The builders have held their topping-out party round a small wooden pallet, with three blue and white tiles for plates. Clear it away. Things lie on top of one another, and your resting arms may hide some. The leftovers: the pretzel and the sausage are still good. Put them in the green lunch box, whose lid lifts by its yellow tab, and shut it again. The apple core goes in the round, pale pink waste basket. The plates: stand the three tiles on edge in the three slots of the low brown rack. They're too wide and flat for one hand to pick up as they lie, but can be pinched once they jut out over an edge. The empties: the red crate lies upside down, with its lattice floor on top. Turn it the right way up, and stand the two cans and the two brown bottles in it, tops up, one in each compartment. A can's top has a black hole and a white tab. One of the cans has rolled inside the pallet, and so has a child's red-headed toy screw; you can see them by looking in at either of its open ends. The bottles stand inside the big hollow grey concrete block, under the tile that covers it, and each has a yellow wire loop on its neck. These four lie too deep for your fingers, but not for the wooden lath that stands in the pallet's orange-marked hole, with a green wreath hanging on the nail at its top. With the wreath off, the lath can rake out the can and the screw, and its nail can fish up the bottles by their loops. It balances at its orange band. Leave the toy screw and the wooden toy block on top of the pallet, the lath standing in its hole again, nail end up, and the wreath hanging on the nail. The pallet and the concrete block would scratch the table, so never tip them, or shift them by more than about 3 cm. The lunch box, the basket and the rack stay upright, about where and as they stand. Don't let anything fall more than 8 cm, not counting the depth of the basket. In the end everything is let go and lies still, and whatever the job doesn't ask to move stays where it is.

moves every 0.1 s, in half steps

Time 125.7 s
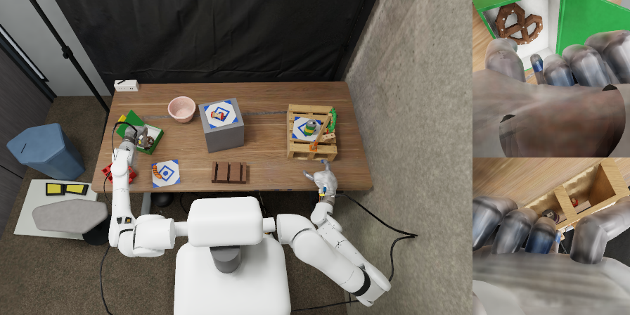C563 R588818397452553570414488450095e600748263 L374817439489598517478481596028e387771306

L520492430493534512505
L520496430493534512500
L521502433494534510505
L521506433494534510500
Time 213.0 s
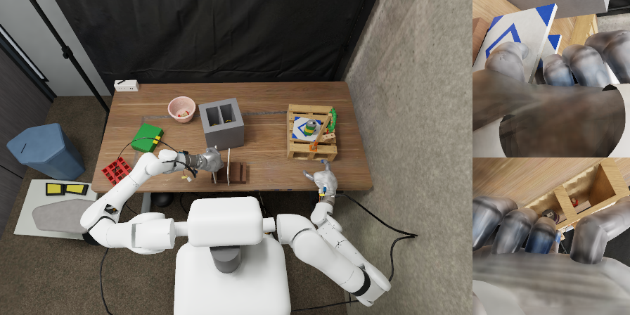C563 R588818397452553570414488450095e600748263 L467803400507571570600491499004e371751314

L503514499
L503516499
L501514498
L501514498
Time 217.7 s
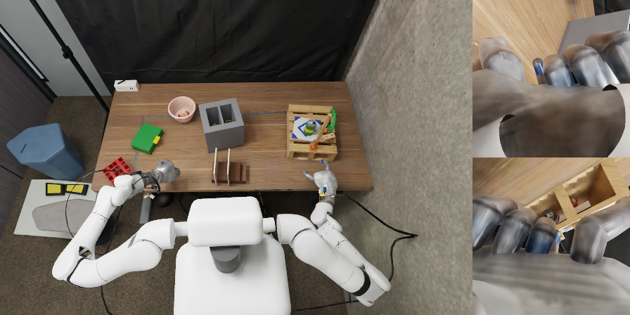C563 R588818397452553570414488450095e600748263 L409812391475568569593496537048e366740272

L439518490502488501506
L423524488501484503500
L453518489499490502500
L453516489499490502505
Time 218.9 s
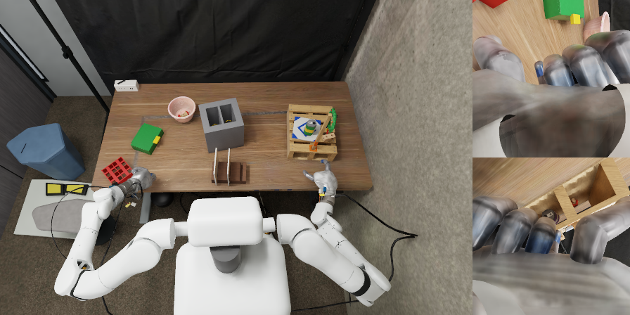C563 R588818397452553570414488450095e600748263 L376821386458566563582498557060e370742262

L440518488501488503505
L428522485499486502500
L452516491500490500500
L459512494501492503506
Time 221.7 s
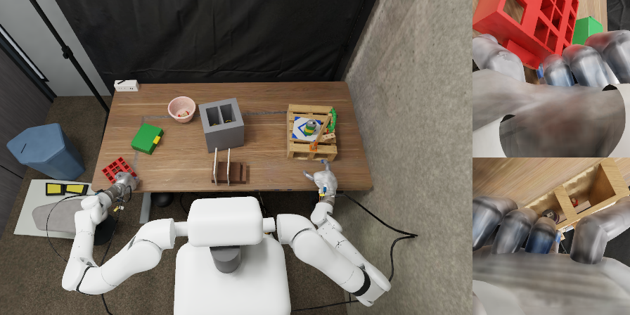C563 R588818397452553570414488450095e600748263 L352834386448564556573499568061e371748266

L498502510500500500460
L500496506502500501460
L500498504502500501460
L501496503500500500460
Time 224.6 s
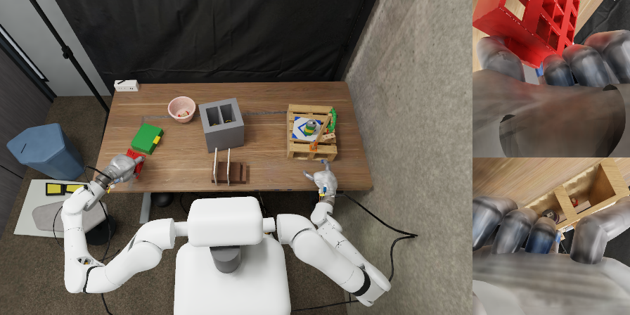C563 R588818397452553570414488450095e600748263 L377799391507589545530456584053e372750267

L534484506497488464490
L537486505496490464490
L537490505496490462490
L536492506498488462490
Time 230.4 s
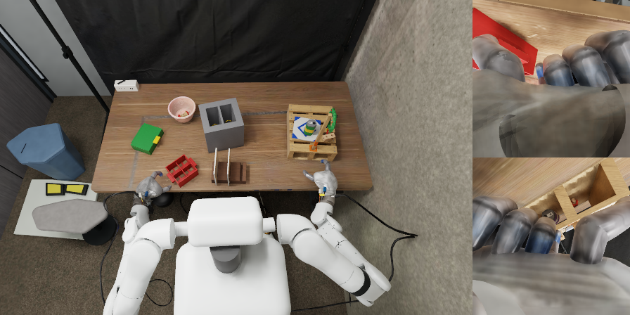C563 R588818397452553570414488450095e600748263 L402828383546581537438500578067e400764245

L488490493
L491492496
L494494500
L497494501
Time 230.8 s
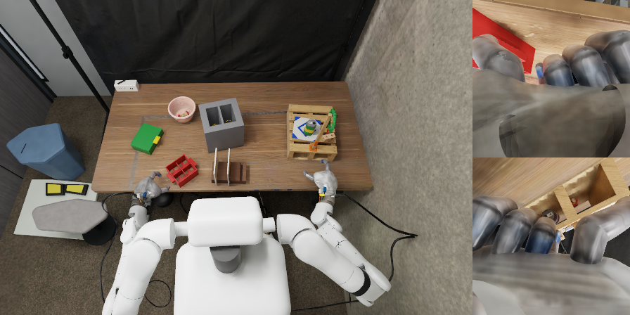C563 R588818397452553570414488450095e600748263 L400827382546581537438500578067e400763245

L497496501
L497496501
L497496501
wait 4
L485490489498500484500
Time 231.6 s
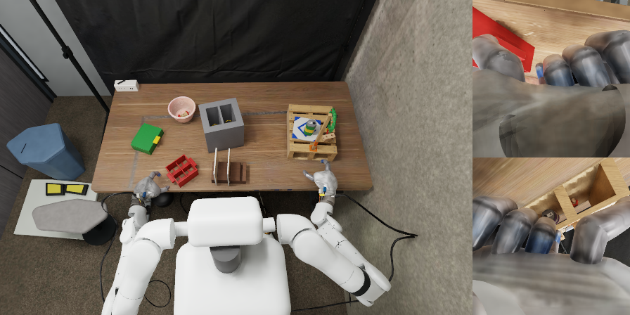C563 R588818397452553570414488450095e600748263 L400826382549579537438501579067e399762245

L469482476496502468500
L447482467493500465507
L445484466493500465507
L447482467493500465507
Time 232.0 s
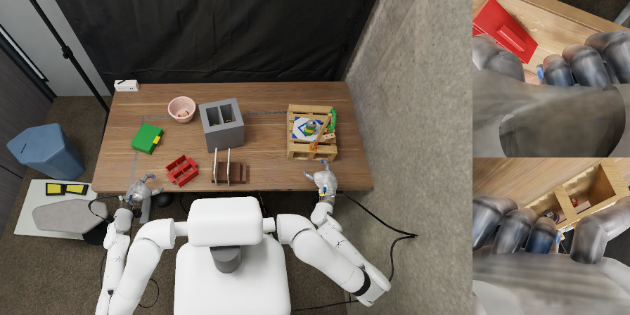C563 R588818397452553570414488450095e600748263 L394821376570564533443521579073e395760244

L447484467493500465505
L447482467493500465506
L448482470495500465500
L449482470495500465505
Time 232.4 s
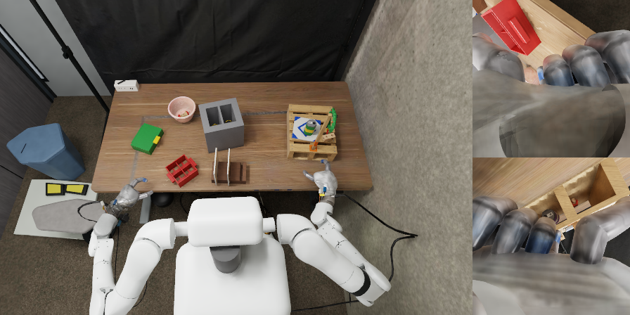C563 R588818397452553570414488450095e600748263 L385816370585543530452539579080e391758247

L451484471494498463500
L451484471494498463505
L451484471494500463500
L454484475494500467506
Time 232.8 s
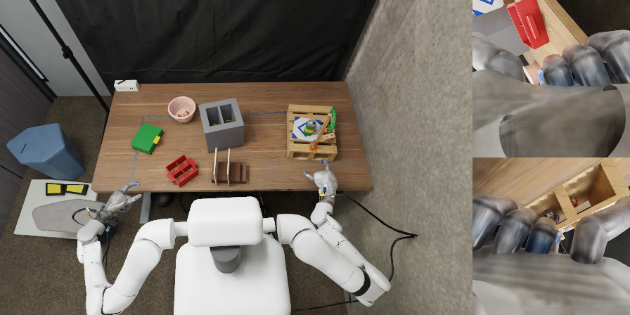C563 R588818397452553570414488450095e600748263 L377812363594519528466554577086e388758250

L461488479494500472505
L469490485497500477500
L481496494496498488500
L484496496498498490500
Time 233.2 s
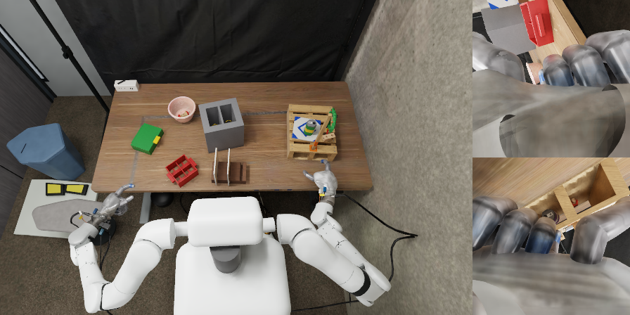C563 R588818397452553570414488450095e600748263 L372810360596506528474560576089e386759254

L486494492498500488500
L484496491498500488500
L483496493498500488500
L485496494498498488500
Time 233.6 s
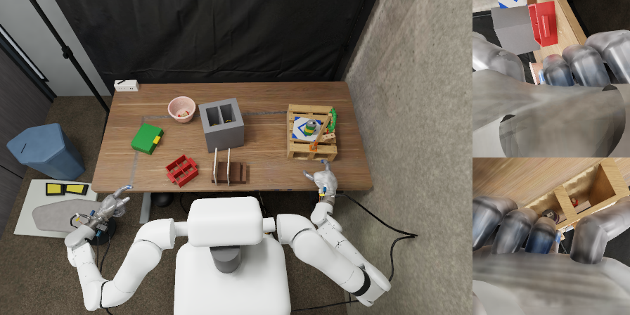C563 R588818397452553570414488450095e600748263 L370808358596498527480563575089e385759255

L485496494498498488500
L488496493498500490500e486492507
L492500499e487490505
L499506497
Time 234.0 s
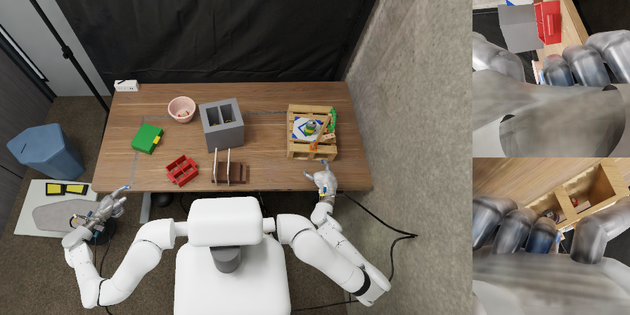C563 R588818397452553570414488450095e600748263 L368807358596494528483564575089e384758257

L502506496
L501504498
hold
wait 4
R475490513497492497500
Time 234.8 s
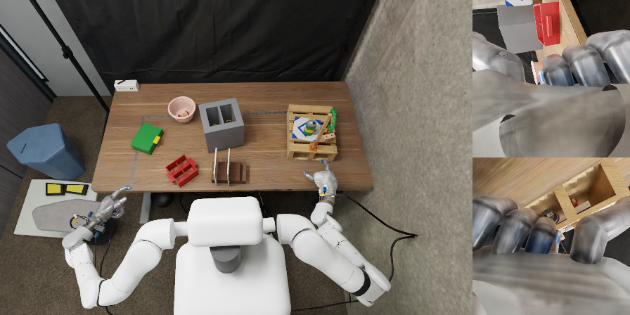C563 R588818397452554569415488449095e600747263 L368807357596494528483565574089e383758256

R450482527494482493500
R435472538495476491500
R458480528496484494500
R458480528496484494500
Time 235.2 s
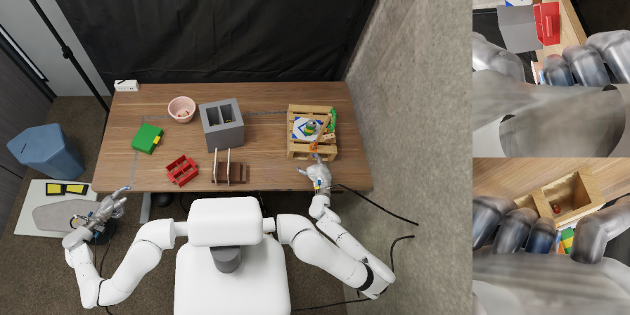C563 R579815402447558561420490440095e604745268 L368807357596494528483565574089e383758256

R448480531494480493500
R436472539495476491500
R458478528496484494500
R460480529496484494500
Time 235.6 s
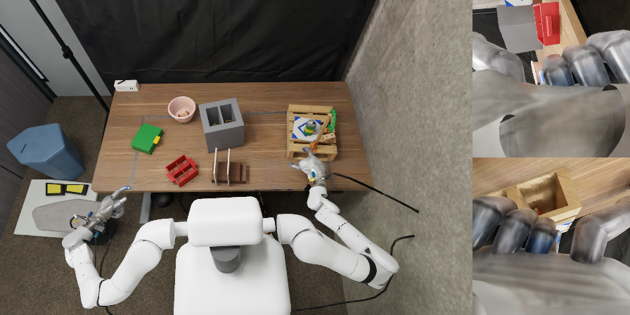C563 R569812408442564551428490431095e607743275 L368807357596494528483565574089e383758256

R449484533493478491500
R445476538494478489500
R446478542491476485494
R442482547490472483494
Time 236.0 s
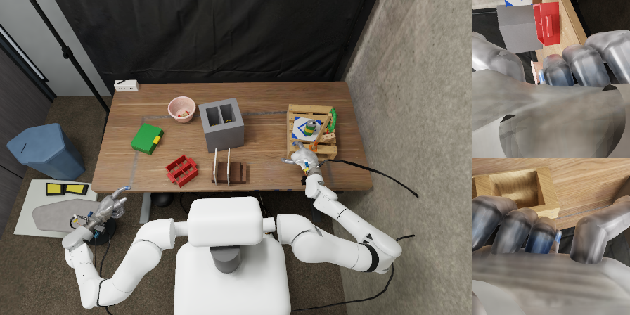C563 R557809415441573535441490420091e611739287 L368807357596494528483565574089e383758256

R459484535494482489500e502500546
R471494533491484485500e499506545
R467504538487478479500
R470492552488476471500
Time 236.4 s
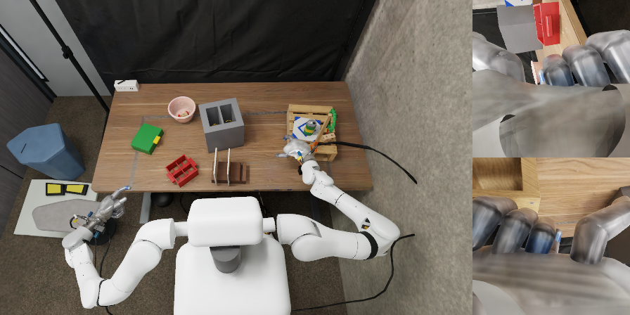C563 R550809422447582520452490413089e611737300 L368807357596494528483565574089e383758256

R484496554487480469500e495496580
R499492549485484468496e488516564
R505484552486488470500
R522470557487492469500
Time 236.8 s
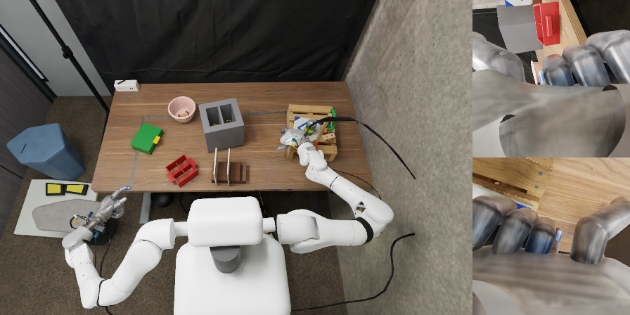C563 R551808431467594505460491409085e610737315 L368807357596494528483565574089e383758256

R534464555485496468500
R543458552489500469500e482512560
R546458547490504472500e480512553
R535472532493504480500
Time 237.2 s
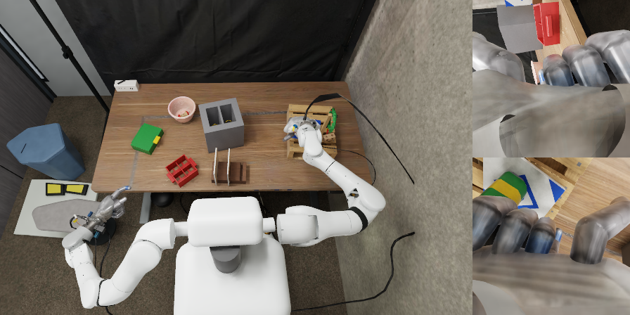C563 R560802439487599497458491410085e607738325 L368808357596494528483565574089e383758256

R538472529493508480494
R549472527492510477494
R543472526494510482500
R548472524494512482500
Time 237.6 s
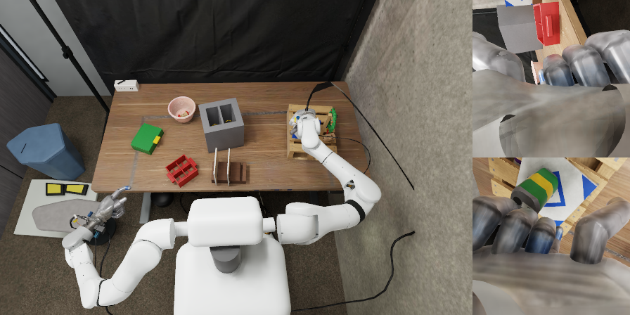C563 R570796445503600492451494413079e604737333 L368808357596494528483565574089e383758256

R553476520493516480500
R551474519496516483500
R526486511498508490500
R525490508497508492500
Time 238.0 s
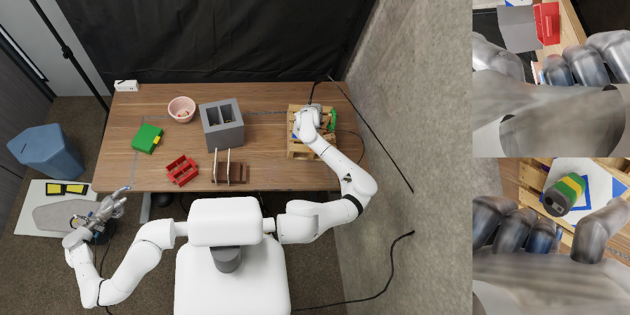C563 R579791448512599489443498418079e602736339 L368808357596494528483565574089e383758256

R525492508497508492500
R527488509499508491500
R521490507499506493500
R516494504498506495500
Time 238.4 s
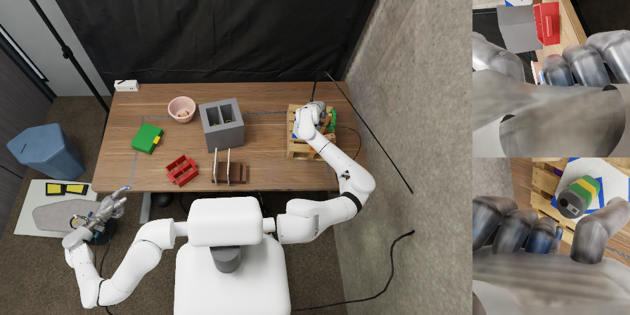C563 R583789449517598487439500421079e601736341 L368808357596494528483565574089e383758256

R513494505498504495500
R511496505498504495500e499484513
R513496505500504496500e500480511
R516494504500504496500
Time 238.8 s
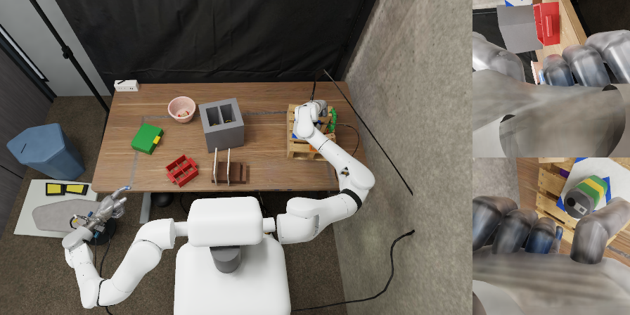C563 R585788450519597485437501423079e600734343 L368808357596494528483565574089e383758256

R514496502
R508498501
R504500500
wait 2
R505520498
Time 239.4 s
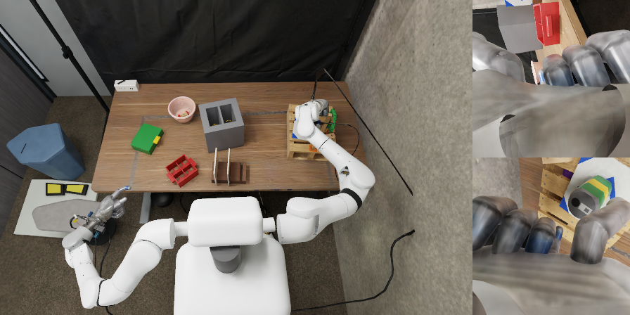C563 R587788450520597485436502423079e600733344 L368808357596494528483565574089e383758256

R509540495
R508554490
R506556490
R503536493
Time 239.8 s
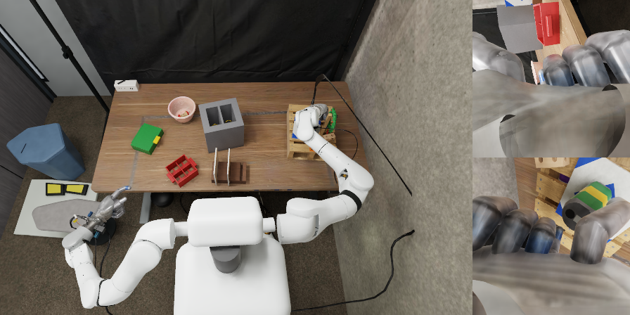C563 R588796449520597486436502423079e600736342 L368808357596494528483565574089e383758256

R500518494498502499460
R498504499498502499460e500492506
R497502501500500500460e500492506
R500502500500498500460
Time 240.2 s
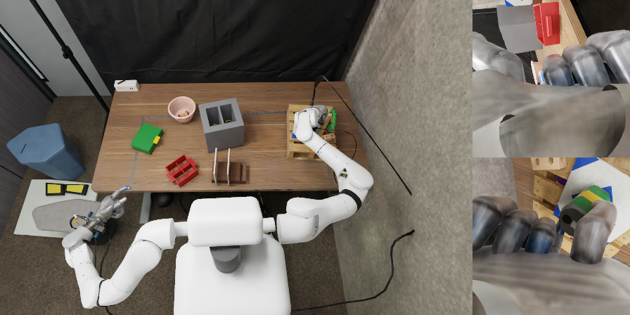C563 R588797449521597485436502423045e600735343 L368808357596494528483565574089e383758256

R501502498500500500460
R501502498498500499460
hold
hold
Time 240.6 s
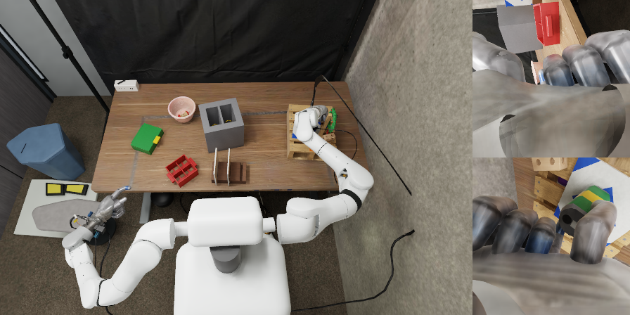C563 R588797449521597485436502423045e600735343 L368808357596494528483565574089e383758256

R498480499
R498460499
R500444504
R501440507
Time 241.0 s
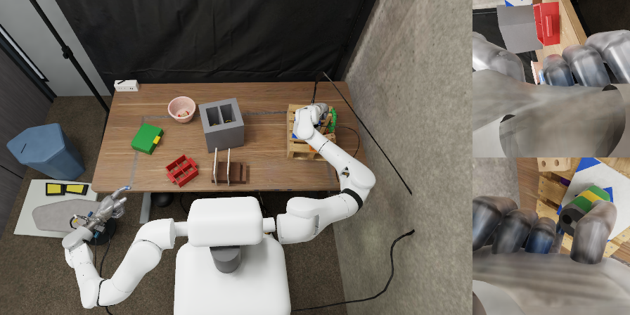C563 R588792448521596483436500423045e601733343 L368808357596494528483565574089e383758256

R501458507
R500478504
R501492503
R501494503
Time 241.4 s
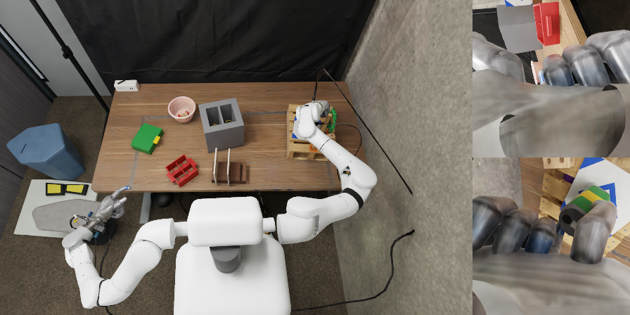C563 R588788449521597484436501423045e601731343 L368808357596494528483565574089e383758256

R501494503
R501494503
R501494503
R501496503
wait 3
R474468496502484501490
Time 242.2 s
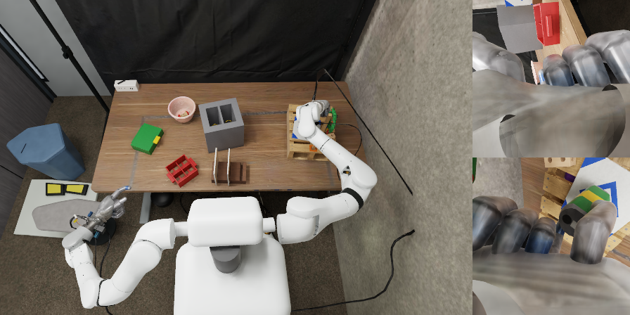C563 R587787449521597484437501422045e601731343 L368808357596494528483565574089e383758256

R445436492502468501490
R425424493503462499490
R418430490503462499490
R419454486502466501490
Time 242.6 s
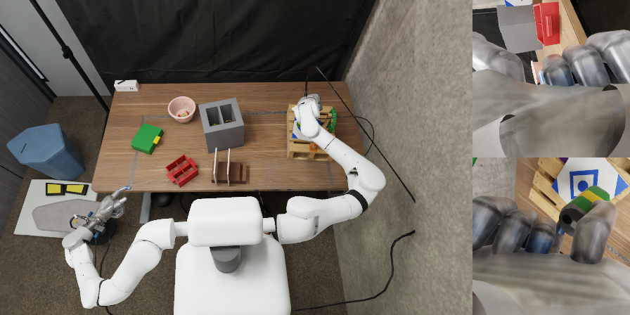C563 R573775447524597491458502409045e605725340 L368808357596494528483565574089e383758256

R427470487502472501490
R436482487500476500490
R434488486500478500490
R431492484500478500490
